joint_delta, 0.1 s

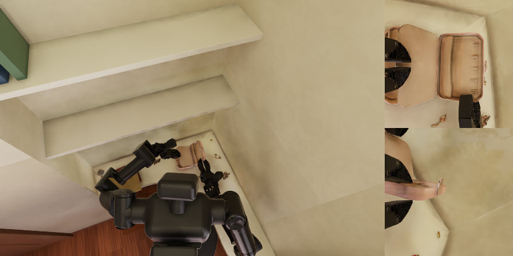R joints 31 -21 21 -114 -37 -12 -8, 388 -124 83, 95 24 -19, 12 -86 -50, 27. L joints -30 39 -43 -119 10 61 -46, 424 43 93, 18 -59 -79, -96 -26 -2, 7. Camera -134 -50 1417, 51 0 -86, 1 -100 1

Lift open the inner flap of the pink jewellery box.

R498491507501495500490490 L427459457480487600490493
